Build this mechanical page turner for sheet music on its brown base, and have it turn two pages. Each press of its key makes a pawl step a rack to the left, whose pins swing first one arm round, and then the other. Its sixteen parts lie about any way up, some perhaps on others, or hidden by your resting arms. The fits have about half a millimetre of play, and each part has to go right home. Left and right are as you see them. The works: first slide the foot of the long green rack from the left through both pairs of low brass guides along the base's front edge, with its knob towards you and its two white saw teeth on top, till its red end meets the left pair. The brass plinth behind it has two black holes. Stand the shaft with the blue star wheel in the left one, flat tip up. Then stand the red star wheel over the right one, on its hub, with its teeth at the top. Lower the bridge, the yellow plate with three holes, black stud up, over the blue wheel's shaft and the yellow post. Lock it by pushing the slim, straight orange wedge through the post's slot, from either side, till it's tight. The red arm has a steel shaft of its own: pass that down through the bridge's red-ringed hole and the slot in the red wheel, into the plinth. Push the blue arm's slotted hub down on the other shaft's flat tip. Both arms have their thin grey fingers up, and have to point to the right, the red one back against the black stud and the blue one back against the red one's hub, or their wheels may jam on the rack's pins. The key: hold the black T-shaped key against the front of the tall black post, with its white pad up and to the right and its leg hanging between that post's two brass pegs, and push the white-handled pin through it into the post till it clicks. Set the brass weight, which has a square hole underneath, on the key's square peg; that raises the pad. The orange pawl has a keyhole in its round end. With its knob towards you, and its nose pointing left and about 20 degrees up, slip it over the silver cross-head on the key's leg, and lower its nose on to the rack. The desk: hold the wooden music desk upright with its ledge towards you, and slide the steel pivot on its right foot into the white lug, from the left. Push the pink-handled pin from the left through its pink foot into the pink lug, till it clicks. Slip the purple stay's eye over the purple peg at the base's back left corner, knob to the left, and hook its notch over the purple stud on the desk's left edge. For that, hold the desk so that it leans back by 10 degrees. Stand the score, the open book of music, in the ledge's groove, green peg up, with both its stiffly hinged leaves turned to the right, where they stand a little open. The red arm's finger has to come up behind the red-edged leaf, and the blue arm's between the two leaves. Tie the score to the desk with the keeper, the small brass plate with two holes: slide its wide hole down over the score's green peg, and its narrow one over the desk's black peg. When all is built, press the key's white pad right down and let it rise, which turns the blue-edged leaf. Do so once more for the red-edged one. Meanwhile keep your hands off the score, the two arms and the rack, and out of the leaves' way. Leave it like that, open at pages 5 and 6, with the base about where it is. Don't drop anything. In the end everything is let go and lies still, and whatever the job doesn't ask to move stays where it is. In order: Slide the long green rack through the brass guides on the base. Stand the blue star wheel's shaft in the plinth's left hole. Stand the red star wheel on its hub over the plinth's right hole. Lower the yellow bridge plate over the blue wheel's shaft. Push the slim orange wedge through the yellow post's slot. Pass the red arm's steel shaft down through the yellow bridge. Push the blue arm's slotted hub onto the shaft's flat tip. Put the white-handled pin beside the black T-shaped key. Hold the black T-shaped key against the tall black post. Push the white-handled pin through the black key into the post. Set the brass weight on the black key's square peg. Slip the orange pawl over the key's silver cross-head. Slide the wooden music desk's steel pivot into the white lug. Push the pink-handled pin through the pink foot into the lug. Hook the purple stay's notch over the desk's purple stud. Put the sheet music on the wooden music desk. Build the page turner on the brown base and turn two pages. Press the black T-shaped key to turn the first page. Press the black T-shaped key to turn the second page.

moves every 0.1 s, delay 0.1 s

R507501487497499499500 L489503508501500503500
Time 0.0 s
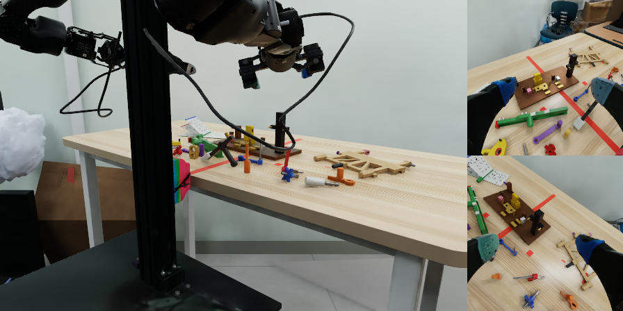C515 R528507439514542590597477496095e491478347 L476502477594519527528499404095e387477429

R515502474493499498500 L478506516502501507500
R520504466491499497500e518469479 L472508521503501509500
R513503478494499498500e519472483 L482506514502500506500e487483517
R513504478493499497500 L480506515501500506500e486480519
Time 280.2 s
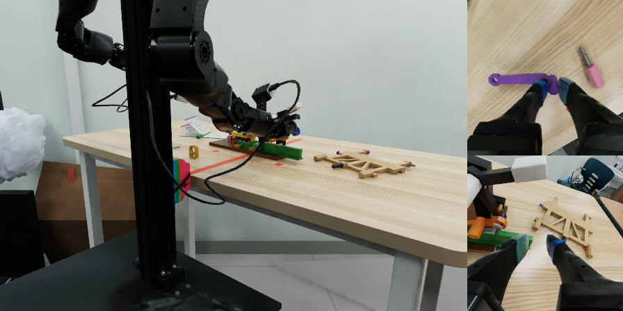C515 R539539447576529557565465432021e482494373 L450551500525597503511500401012e400479466

L496502510501506500490
L497502510501505499490e502491512
L497502508501505500490e502489513
L495501510501506501490
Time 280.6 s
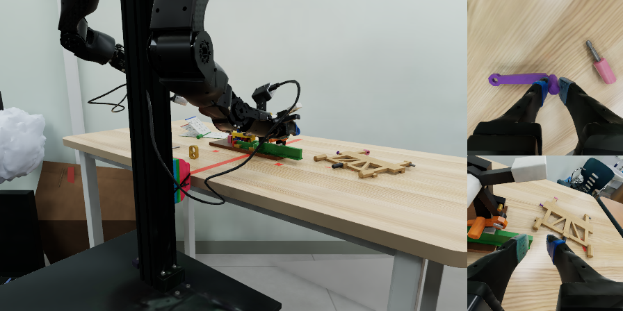C515 R539539447576529557565465432021e482494373 L449553502525597501504500400013e401478469

L499500508501504499490
L500499506
L501498503
L501498503
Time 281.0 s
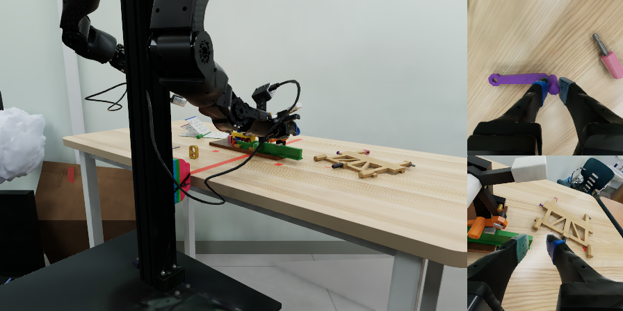C515 R539539447576529557565465432021e482494373 L448554503525597500500500400013e402476470

L501498503
L501498502
L500498502
L500498502
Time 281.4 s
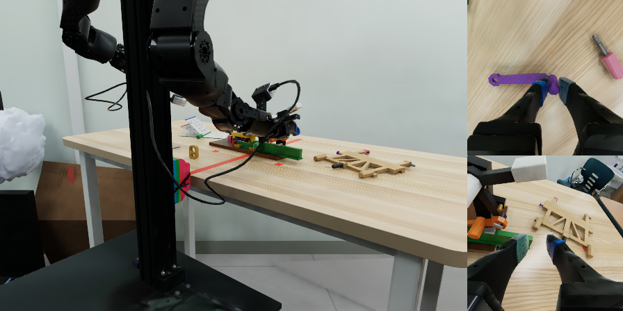C515 R539539447576529557565465432021e482494373 L448553504526597500500500400013e402476471

hold
hold
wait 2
L500503500
L501506499501500499490
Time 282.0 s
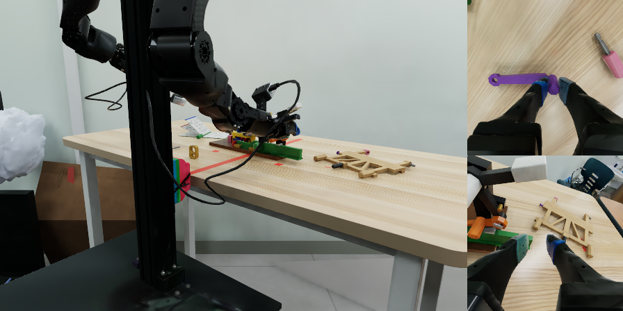C515 R539539447576529557565465432021e482494373 L448553504526597501500501400013e402476471

L500507498
L501508497500501499490
L501509498e504497506
L501507498e503495507
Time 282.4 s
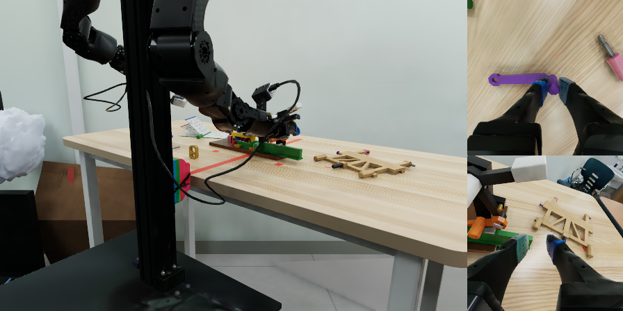C515 R539539447576529557565465432021e482494373 L448555504527596502498502400013e402476471

hold
hold
hold
hold
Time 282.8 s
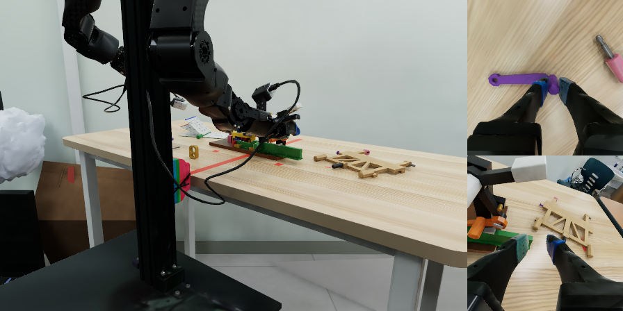C515 R539539447576529557565465432021e482494373 L449556504527596501497502400013e403475472

hold
hold
hold
L499500500500500500514
L499500500500500500510
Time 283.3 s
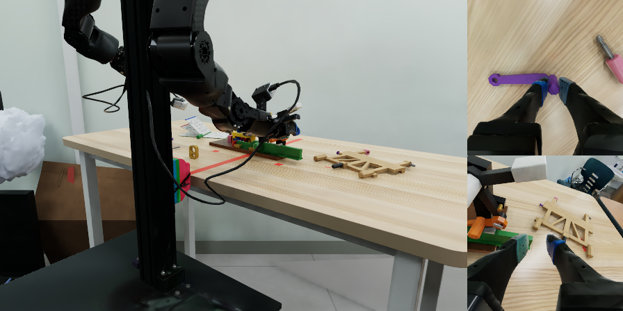C515 R539539447576529557565465432021e482494373 L449556504528596501498502400014e403475472

L499500500500500500507
hold
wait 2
R513504496500504506506 L501495499
R527509491500507511506 L502490499
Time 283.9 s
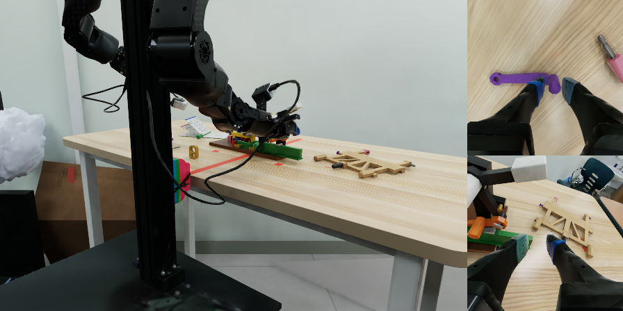C515 R539540446576533556565467431023e483495374 L448556504527596502498502400022e402475472

R529505491500506508500 L503490499
R532503491500505506500 L504489499
R533507489500506509500 L503486499
R534505488499506508500 L503485500e495487506
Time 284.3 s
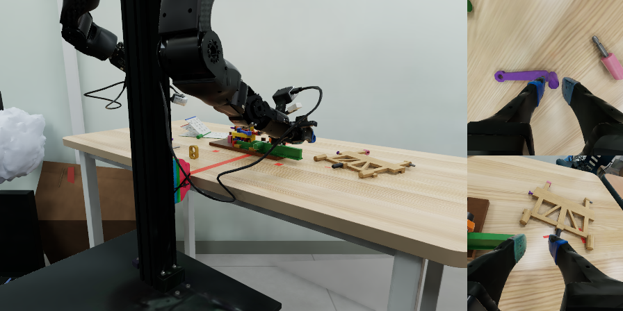C515 R549543443575543550563476426026e486495375 L449552504527596501498502400022e401473473

R534506489499506508500 L503492499e498489507
R535507489500507509500 L502497500
R534506488500507508500 L503499499
R534506488499506508500 L502498500
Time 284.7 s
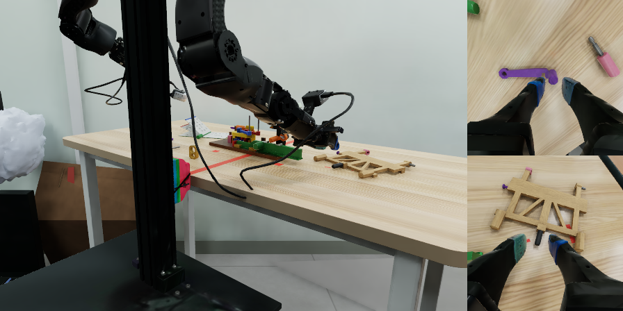C515 R562546439573553543559484421026e493496377 L449550504526597502499502400022e400470474

R534508488499507509500 L502498500
R532505489500507508500 L502499500
R526504491500506508500 L502499500
R521504492499505507500
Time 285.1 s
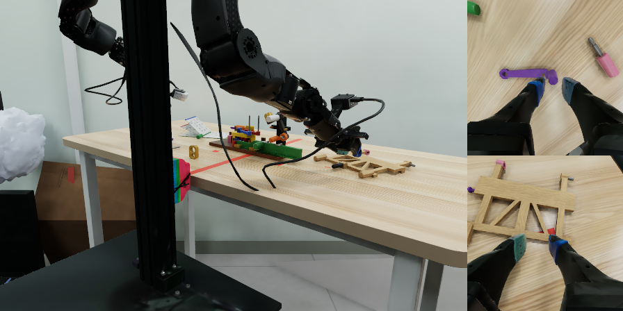C515 R573549435569563537554491416026e501495381 L449550504527596502499502400022e400470475

R518502494500504506500 Le501494505
R515502495500504505500 Le501494505
R513501495500503504500
R510501497500503504500
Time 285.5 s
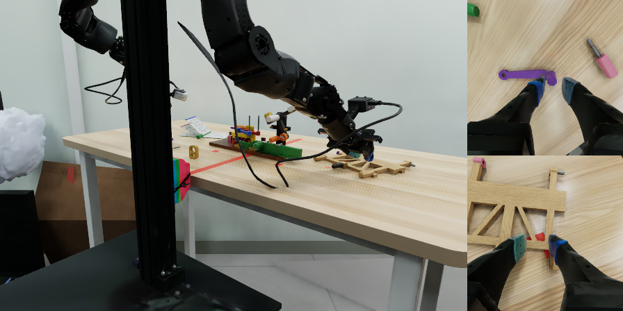C515 R579551434564569533550495413026e506494384 L449550504527596501498502400022e400469475

R510501496499504505500
R510501497500505506500
R512500496500505505500
R510501496500504505500
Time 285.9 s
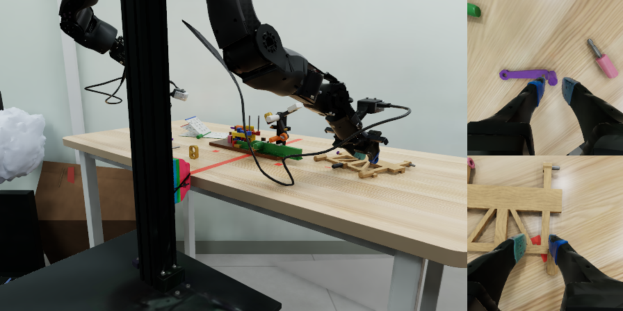C515 R581552433560574530546498411026e509493387 L449549504527596502498502400022e400469476

R507500497500502503500
R505498498 Le501496504
R503498498 Le501496503
R503498498
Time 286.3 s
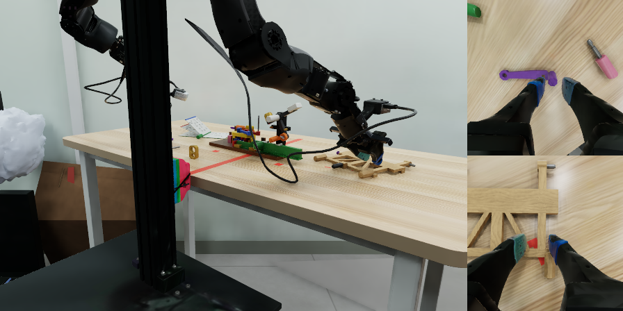C515 R582553432558576528544500410026e511492388 L449549504527596502499502400022e400468476

R503498498
R503499498
R502499499
hold
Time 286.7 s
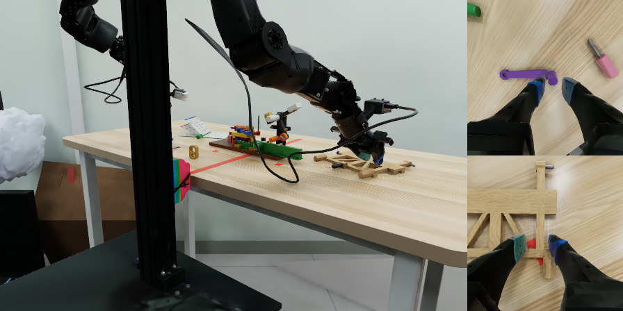C515 R583553432558576528544500410026e511492388 L449549504527596502498502400022e401468476

hold
hold
hold
R491485495501502503540
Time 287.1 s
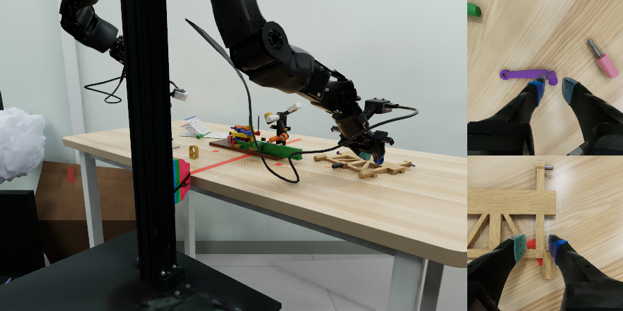C515 R583552432558576528544500410026e511492387 L449549504527596502498502400022e401468476

R481471489502504506540
R481466487502504504540
R482470489502503504534
R486476492501502504522
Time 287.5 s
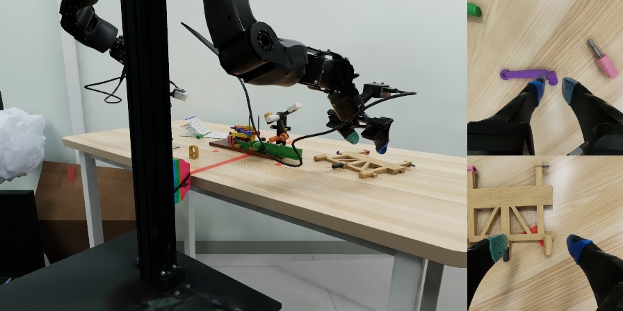C515 R577542429553580527539505408079e507493381 L449549504527596502498502400022e401468476

R490481493501502502508
R494491496
R497498498
R499501498
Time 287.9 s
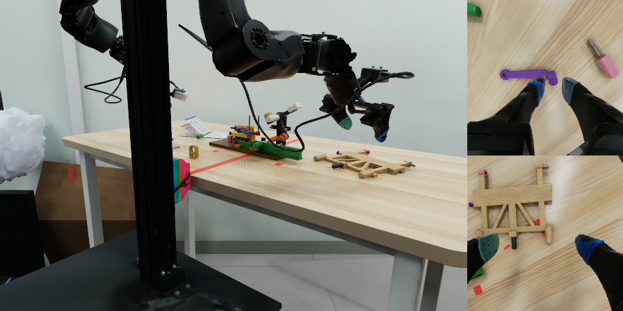C515 R573536427552581528538507408094e505493377 L449549504527596502498502400022e401468476

R499502498
R499502498
R499502499
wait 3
R503507503499499499500
R507513506499498498500
